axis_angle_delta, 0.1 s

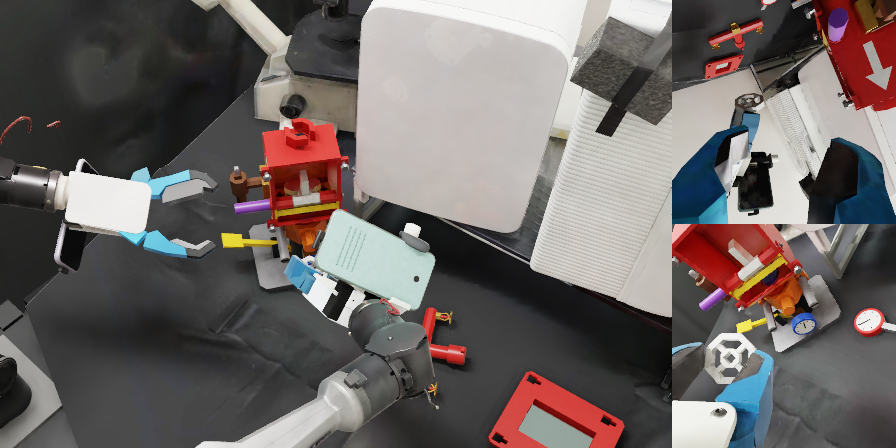R 324 -109 217, 51 66 -56, 40 -75 -52, 45. L 299 43 265, 54 -81 -24, 81 42 41, 62. Camera -191 -482 1119, 53 34 -78, 54 -84 0

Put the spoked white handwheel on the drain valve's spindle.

right position: -0.4 3.2 1.9; rotation: 0.63 -0.24 0.74 5.8; gripper: 0.0
left position: 0.0 0.0 0.0; gripper: 6.3
